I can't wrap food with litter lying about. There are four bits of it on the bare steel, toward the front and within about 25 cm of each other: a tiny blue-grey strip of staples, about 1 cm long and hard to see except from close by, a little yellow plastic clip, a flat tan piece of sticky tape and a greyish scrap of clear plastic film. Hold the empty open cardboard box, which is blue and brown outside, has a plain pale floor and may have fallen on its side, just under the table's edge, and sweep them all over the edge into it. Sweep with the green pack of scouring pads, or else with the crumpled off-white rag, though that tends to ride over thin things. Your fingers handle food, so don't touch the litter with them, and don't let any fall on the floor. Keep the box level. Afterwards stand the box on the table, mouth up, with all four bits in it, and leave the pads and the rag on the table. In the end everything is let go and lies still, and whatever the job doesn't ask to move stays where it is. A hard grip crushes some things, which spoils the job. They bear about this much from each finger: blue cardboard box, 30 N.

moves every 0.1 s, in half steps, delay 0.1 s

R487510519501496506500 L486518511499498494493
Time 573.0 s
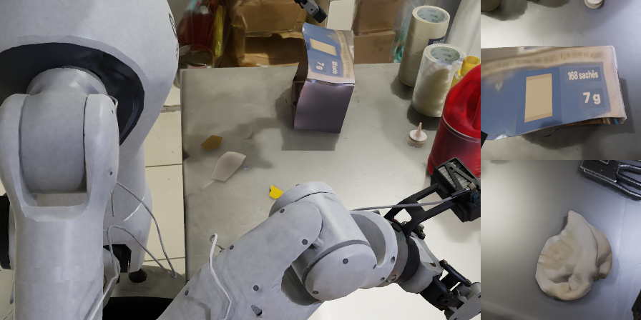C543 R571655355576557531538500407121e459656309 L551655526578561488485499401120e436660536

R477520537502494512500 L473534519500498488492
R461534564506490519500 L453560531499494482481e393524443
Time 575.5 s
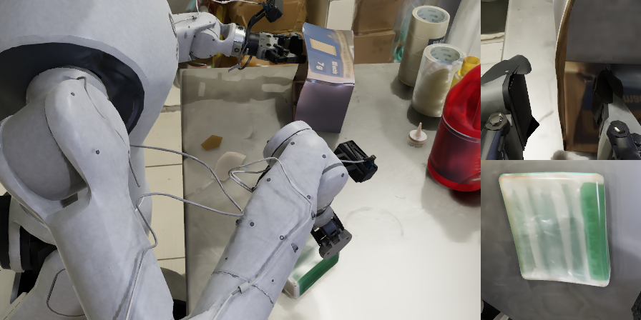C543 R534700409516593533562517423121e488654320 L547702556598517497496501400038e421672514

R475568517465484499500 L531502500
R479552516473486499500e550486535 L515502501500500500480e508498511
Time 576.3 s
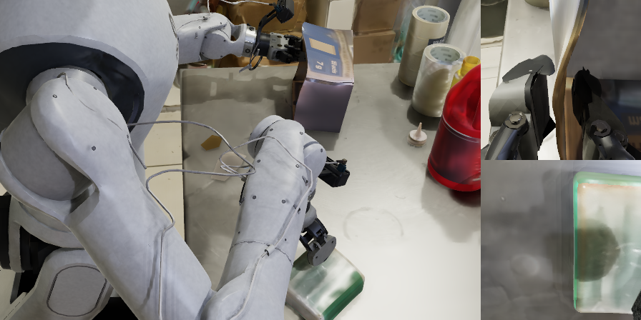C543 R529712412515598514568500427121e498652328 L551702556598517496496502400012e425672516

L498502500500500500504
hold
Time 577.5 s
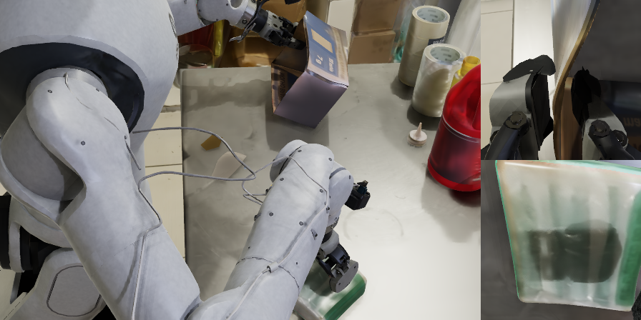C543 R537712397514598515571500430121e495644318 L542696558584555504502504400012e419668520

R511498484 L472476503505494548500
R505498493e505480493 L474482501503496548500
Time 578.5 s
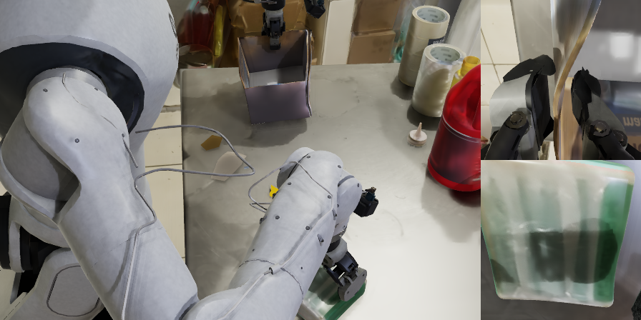C543 R539712395515598515571500430121e496639316 L523701559500600508507508401012e446631555

R501500496 L494504513501496516500
L505496507
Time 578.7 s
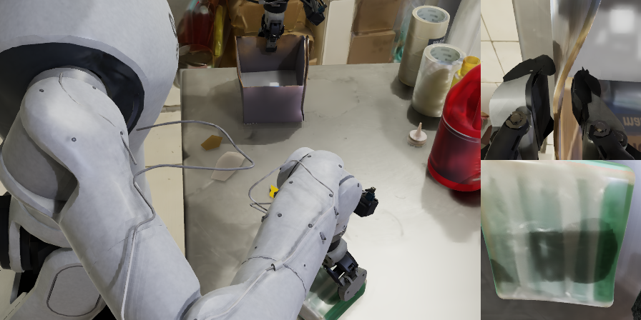C543 R539712394515598515572499430121e496638316 L522702561493599508508509401012e449627556

L504496499
L504498497
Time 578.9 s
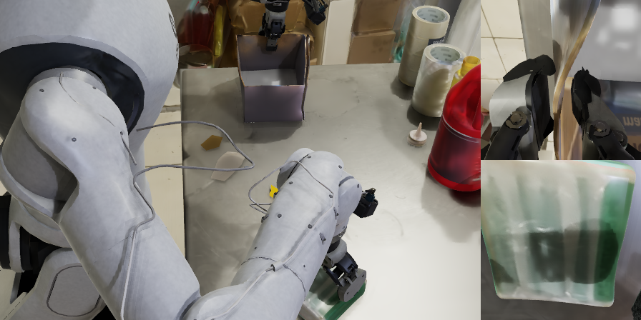C543 R539712394515598515571499430121e496638315 L522702561492599509509509401012e450626556

L504498497
hold
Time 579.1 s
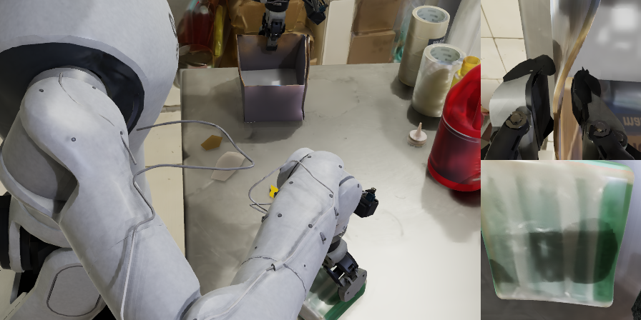C543 R539712394515598515571499430121e496638315 L523701561492599509509509401012e450626556

hold
hold
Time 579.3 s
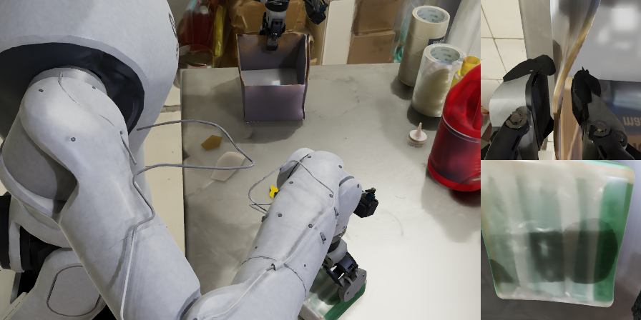C543 R539712394515598515571499430121e496638315 L523701562492599509509509401012e450626556

R498510502 L500508498
R496520503500498500500 L500516498
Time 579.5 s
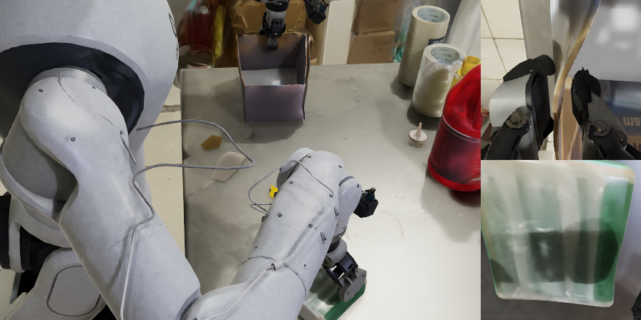C543 R539712394515598515571500430121e496638315 L523702561493599509508509401012e450626556

R496530503 L500520500
R496534503 L500520500e504490501
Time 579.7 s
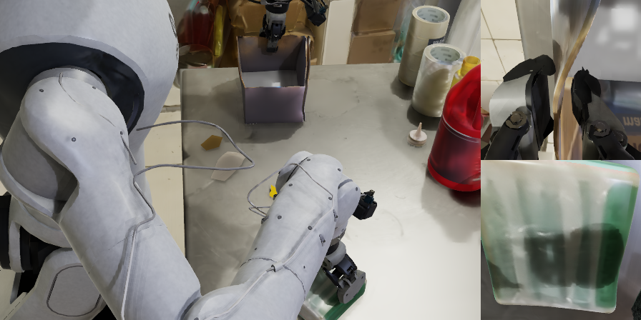C543 R539715394515598515572499430121e496639316 L523703561492599508508509401012e451626556

R496534503 L498514502500500500519e503484504
R496532501 L497502507502500500519
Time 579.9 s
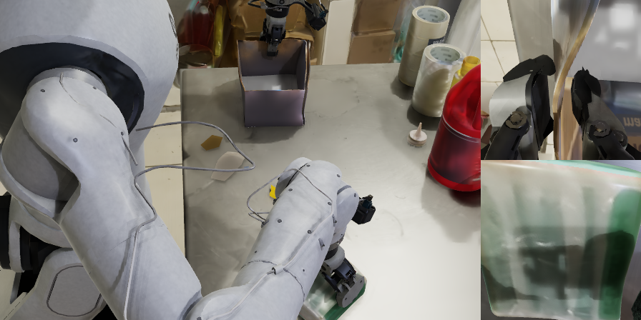C543 R539718395515598515572499430121e496640316 L523705561493599508508508401017e451625556

R498524500 L497500507504500487514
R498518500 L498500502503502475500
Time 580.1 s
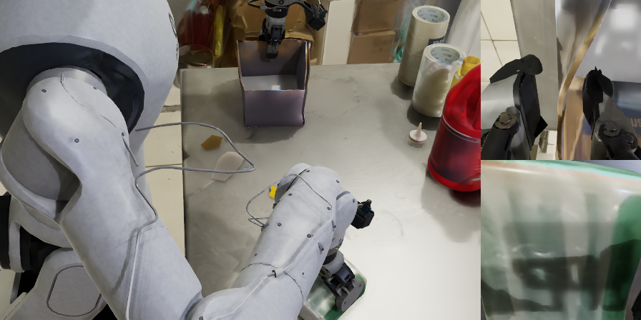C543 R539720395516598515572499430121e496640317 L524705561497600508508509401030e449623557

R496512501500498502484 L487500505505504462500
R496506501500498502484 L484500503505504452500
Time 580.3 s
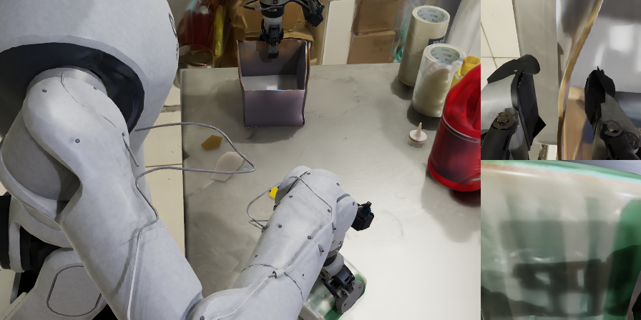C543 R539721395515598515572500431117e496641317 L524705561513599509509508401030e442616558

R496504499500500502488 L474502505507504454500
R498504498500500500489 L474506501505504454500
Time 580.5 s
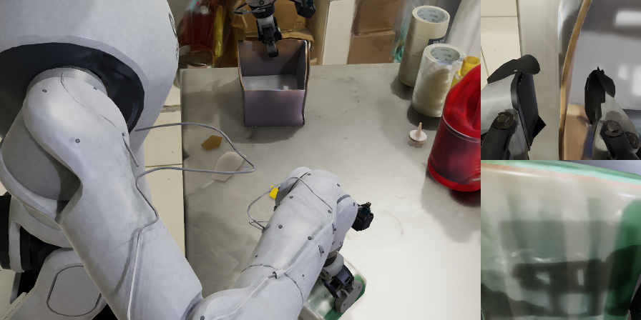C543 R539721395515598516572500431117e496641317 L524704562532594511509509401030e436606559

R498504498500500500489 L471508499504504467500
R498504498 L474508501504504479500
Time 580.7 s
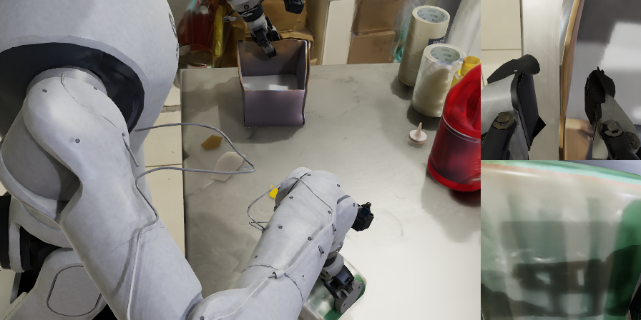C543 R539721395515598516572500431117e496641317 L522704562546588512509509401030e432599558

R498504498 L485506499502502489483
R498504498 L490504500500500500483
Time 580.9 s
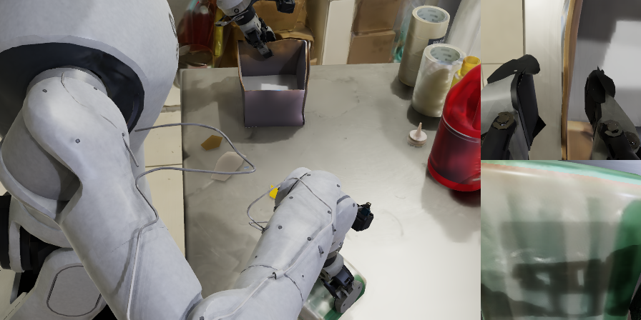C543 R539721395515598516572500431117e496641317 L521705562550586512509509401025e431597558

R498504498 L498500500500500500490
R498502498
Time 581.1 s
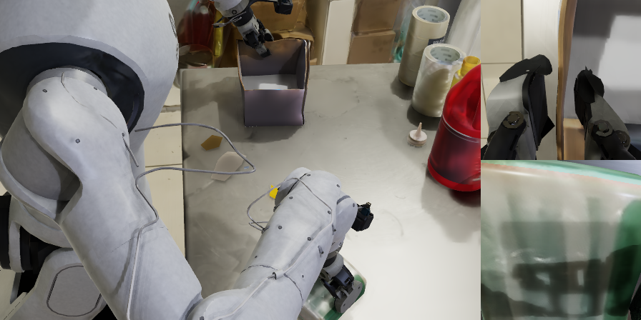C543 R539721395515598516572500431117e496641317 L520705561549586512509509401015e431596558

R498502498
R498504498
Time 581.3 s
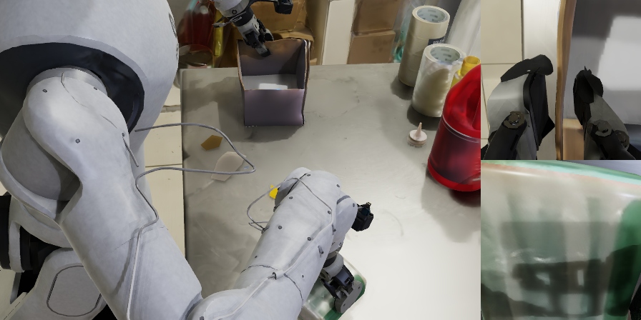C543 R539721395515598516572500431117e496641317 L521705562550586512509509401015e431596558

R498504498
R498502498 L498500500500500500493
R498502498 L498500500500500500493
R498504498 L500500500
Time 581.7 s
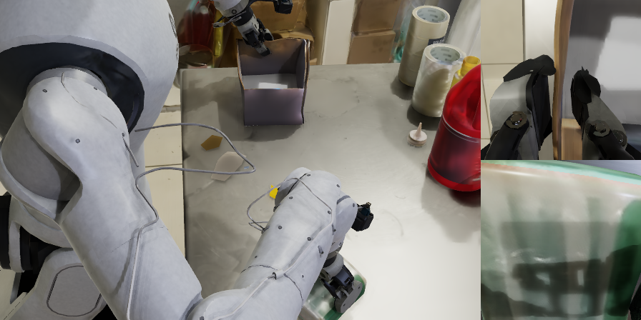C543 R539721395515598516572500431117e496641317 L520705562550586512509509401010e431596558

R498504498 L500502498
R498502498
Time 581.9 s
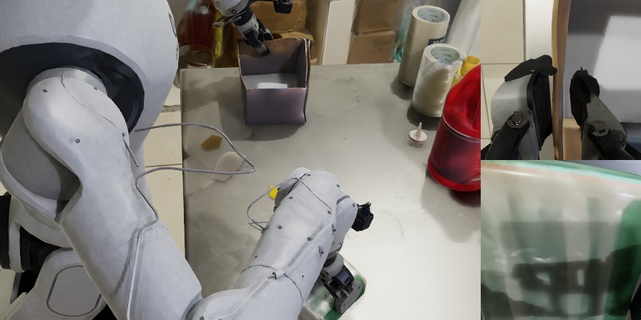C543 R539721395515598516572500431117e496641317 L520705562550586512509509401010e431596558

R498502498
R498504498
R498504498
R498504498
R498504498
R498502498
R498502498
R498504498
R498504498
R496500511 L500482498
R497498525 L498464498500498500500
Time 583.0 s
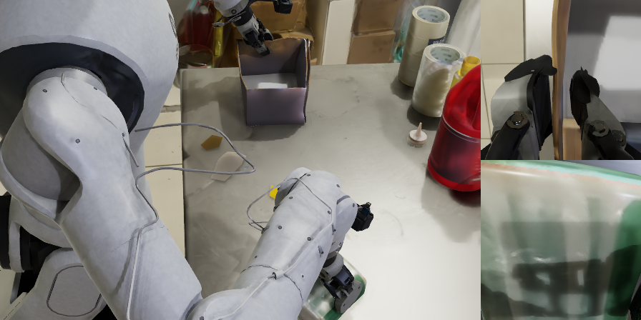C543 R539721395515598516572500431117e496641317 L520704561550586512509509401010e431595558

R496496545 L462460501502496500500
R497494558 L425464500502494500500
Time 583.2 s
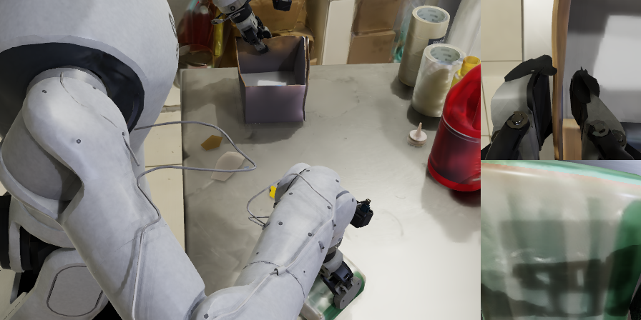C543 R539720399515598515571500430117e498642320 L518700561550586513510509401010e429590556

R498496562 L383482496
R499496559 L364494493500496502500
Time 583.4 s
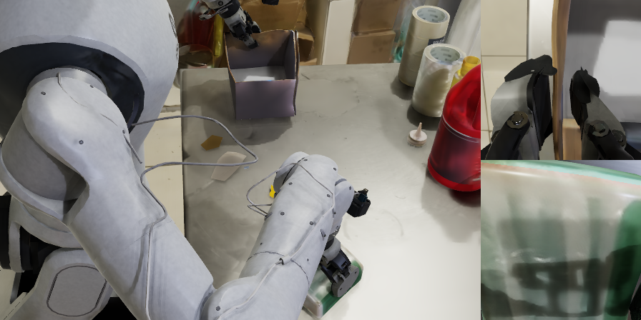C543 R539720405515598515572500431117e501644324 L507698560550585514512509401010e426581553

R503498558 L352502494500494502500
R503498558 L350502494500494502500
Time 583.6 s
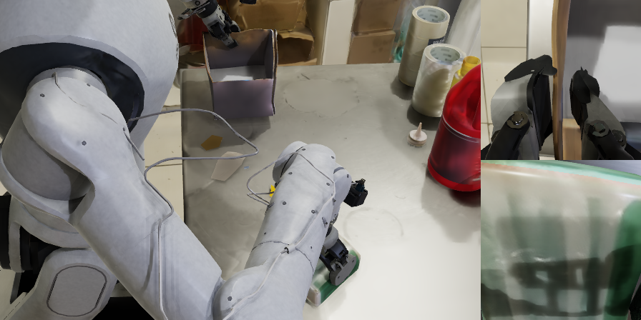C543 R539720411515598515572500431117e504645328 L492698559550585515513509401010e424574549

R503498546 L383500496499496504500e503452471
R502498532e522492528 L416500498e509468482
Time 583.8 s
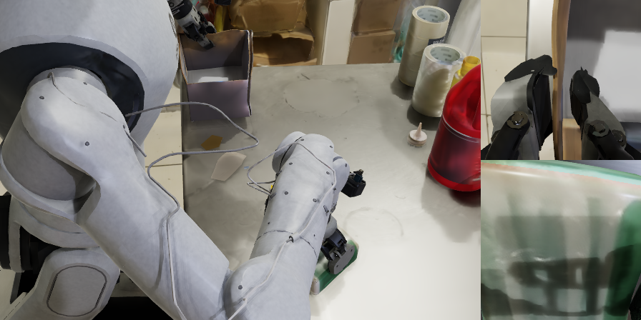C543 R539720416515598516572500431117e506646332 L480698558549586515515508401010e424569546

R503498516e515490515 L459498500
R503498506 L484500503
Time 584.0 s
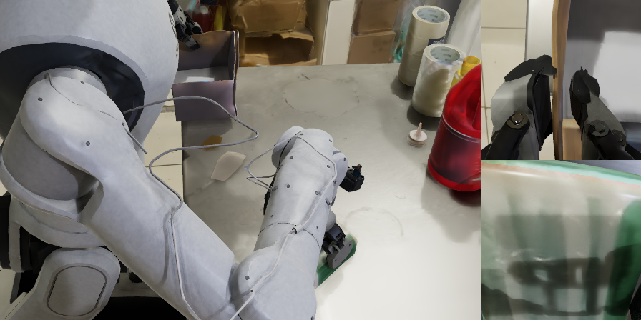C543 R539720418515598516572500431117e507645334 L474698558548586515515509402010e424567545

L501498504
L501498504
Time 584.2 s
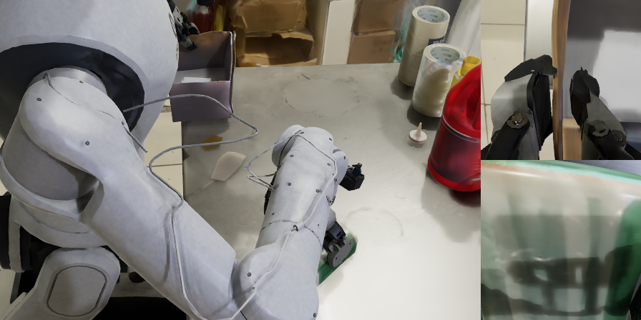C543 R539720418515598515572500431117e508645334 L475698558548586515515509401010e424567544

L501496504
L503496504
L503498504
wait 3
R501498506 L471500499
R502498510500498500490 L442500497
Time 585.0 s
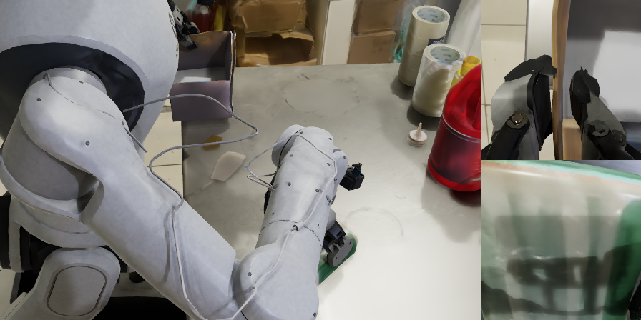C543 R539720418515598516572500431116e508645334 L474698558549586515515509401010e424566544

R501500516498498500490 L397502493
R500502520498498500491 L374502490
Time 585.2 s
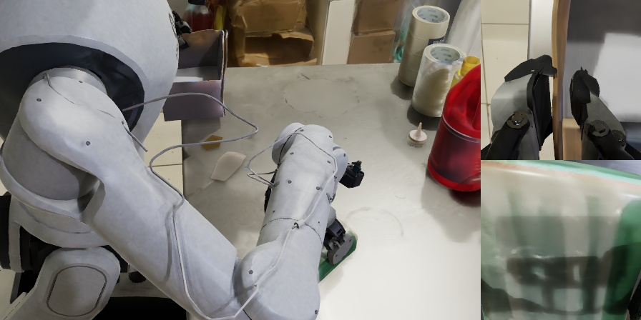C543 R539720420515598515573500431115e509645336 L465697558550585515514509401010e425565543

R498502523 L360504490
R498502521e514490518 L360504492501498504500
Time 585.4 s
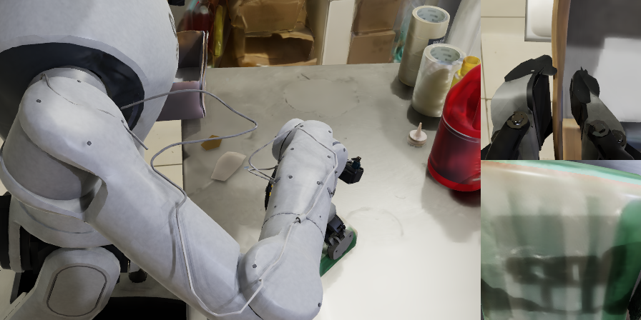C543 R539720422515598515573500432115e510645338 L452697557550585515514509401010e425565543

R498502521e516488519 L379522484
R500500520500496500490 L398540479
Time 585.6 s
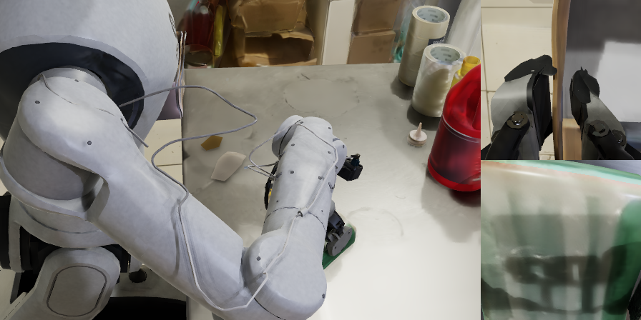C543 R539720424515598515573499432115e511645340 L439698556550585516514510401010e425568545

R500502522 L444576464
R498502523 L481606455
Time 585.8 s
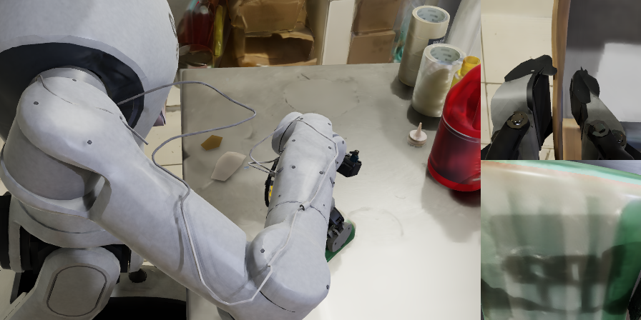C543 R539720427515598516574500433115e512644342 L432705553548586517514511402010e425576550

R498502523 L506620444
R498502523500498502490 L506620444
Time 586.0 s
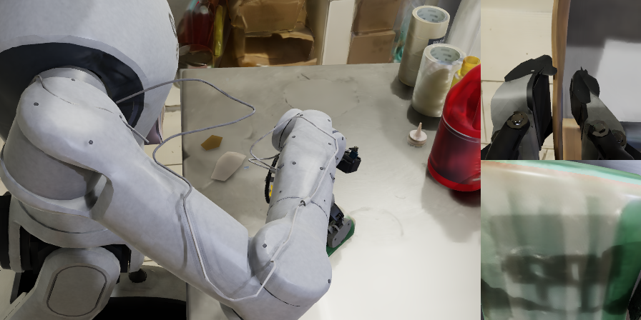C543 R539720428515598516574500433115e513645344 L433714550548586516515510402010e425586554

R498502521 L506620444
R498502521500498500490e512488522 L504620444
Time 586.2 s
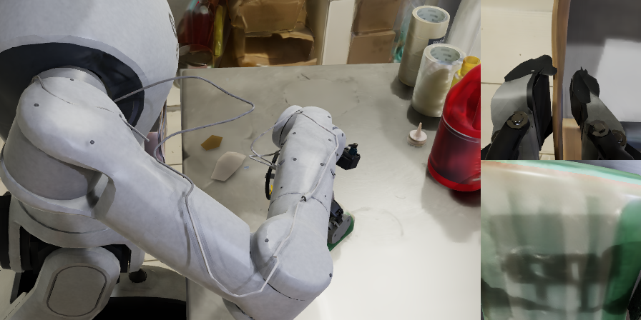C543 R539720431514598516574500433115e514644346 L433730544549586517515510402010e429605558

R498502523e515486524 L509612441
R500502522498496500490 L511600441
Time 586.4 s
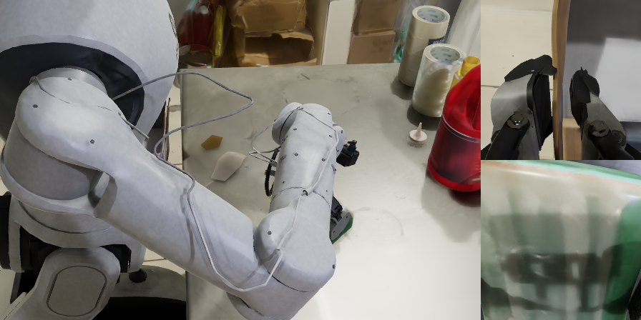C543 R539720433514598516575500433115e514644348 L434739540549586516515510402010e432616558

R500502522 L532558435
R498502521 L554520429
